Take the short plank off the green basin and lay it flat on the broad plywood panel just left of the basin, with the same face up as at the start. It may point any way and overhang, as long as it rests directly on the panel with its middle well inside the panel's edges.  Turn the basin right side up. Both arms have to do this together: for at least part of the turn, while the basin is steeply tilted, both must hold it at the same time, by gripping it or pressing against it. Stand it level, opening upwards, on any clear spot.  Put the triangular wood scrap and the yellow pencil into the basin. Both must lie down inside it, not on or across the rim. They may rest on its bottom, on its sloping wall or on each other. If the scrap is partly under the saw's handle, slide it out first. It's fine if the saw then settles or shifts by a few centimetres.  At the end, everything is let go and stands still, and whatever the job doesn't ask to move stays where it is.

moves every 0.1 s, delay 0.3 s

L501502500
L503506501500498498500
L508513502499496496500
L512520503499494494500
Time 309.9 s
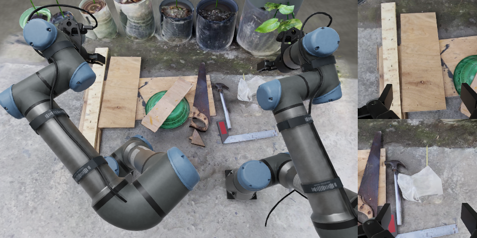C562 R593668394501589546600499500087 L414663398500587549600502497087

L516527503498492493500
L519533502498490491500
L524538501497489490500
L527542500496487489500
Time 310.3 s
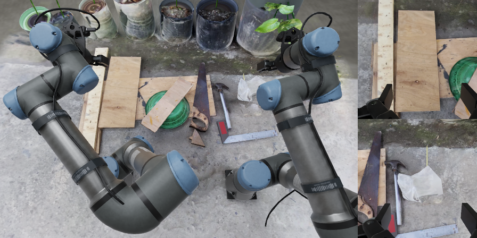C562 R593668394501589546600499500087 L418671399503588548600494505087

L531546499495486488500
L533549496495485487500
L535552493495485487500
L536552490494484488500
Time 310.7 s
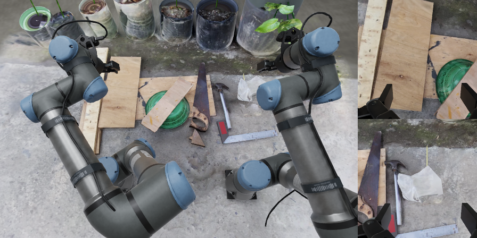C562 R593668394501589546600499500087 L427684399507589545596482520087

L537553487493483489500
L537553483493483489500
L536553480493483489500
L535550478493484490500
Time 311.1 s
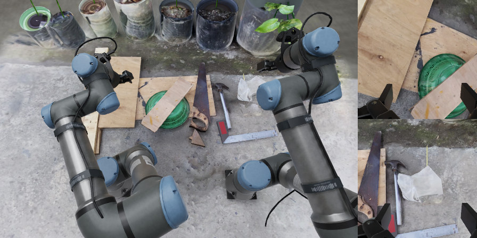C562 R593668394501589546600499500087 L442706394513591539585469543087

L533547477493485492500
L530543476493486493500
L526540476494487493500
L522535477494488494500
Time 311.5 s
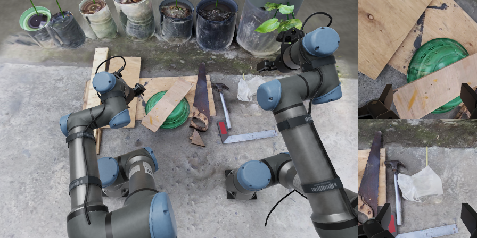C562 R593668394501589546600499500087 L454724386517593534570465562087

L519530479495490495500
L515524482496491496500
L511518486497494497500
L507510491498496499500
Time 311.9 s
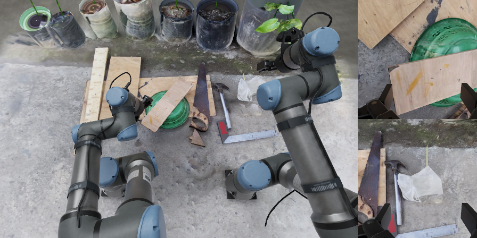C562 R593668394501589546600499500087 L462737378519594529557465574087

L503504496
L501502499
hold
hold
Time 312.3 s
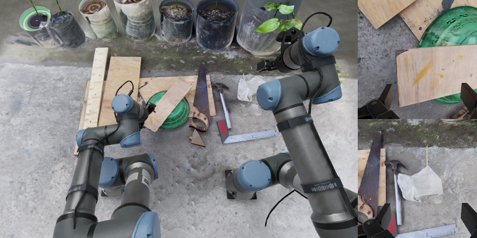C562 R593668394501589546600499500087 L464740374519594528553466578087

hold
hold
R497501503499499500500
R489504510497496500500
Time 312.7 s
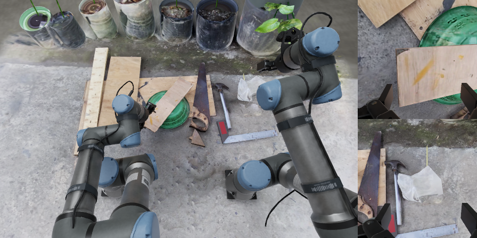C562 R593668394501589545600499500087 L464740375519594528553466578087

R477509521494491499500
R464515531491486499500
R453522540489482499500
R443529545487479499500
R434538549486476499500
R427546549485474500500
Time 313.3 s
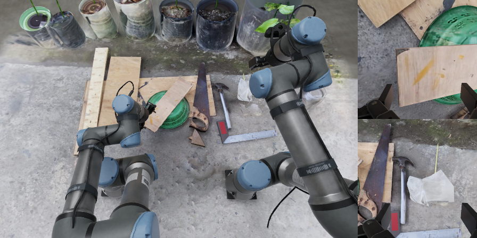C562 R582673404496593536599499515087 L464740375519594528553466578087

R422555548484473501500
R420563544483474502500
R420570539484474503500
R422574531484476504500
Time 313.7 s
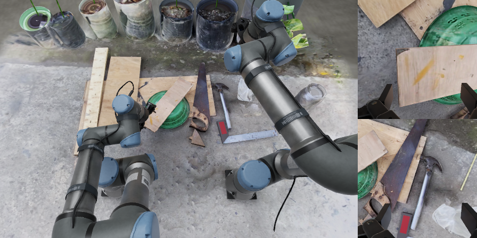C562 R557689423488598515589505545087 L464740375519594528553466578087

R427575524486477504500
R434573517486480504500
R444568511488482504500
R454558506490486504500
